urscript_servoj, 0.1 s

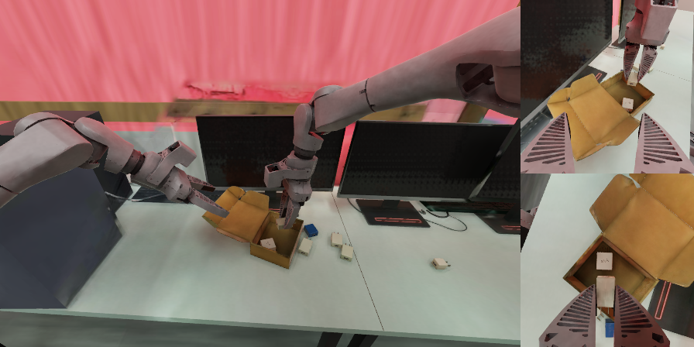R joints 65 -18 -133 -82 55 -23 55, 539 -45 113, -4 14 -99, 96 28 0, 31. L joints 24 68 15 -118 -41 56 -52, 535 163 196, 34 -62 -71, -88 -48 0, 119. Base. Camera 49 24 607, 84 2 -54, 3 -100 1
servoj([1.1272, -0.3062, -2.3252, -1.4364, 0.9614, -0.3934, 0.9518]) # right
rq_move(190) # right
servoj([0.4242, 1.1809, 0.2570, -2.0577, -0.7149, 0.9800, -0.9077]) # left
rq_move(3) # left
set_base([0.000, 0.000, 0.0000])

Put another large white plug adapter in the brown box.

servoj([1.1039, -0.3008, -2.3252, -1.4268, 0.9598, -0.3934, 0.9347]) # right
rq_move(255) # right
set_base([0.000, 0.000, -0.0004])
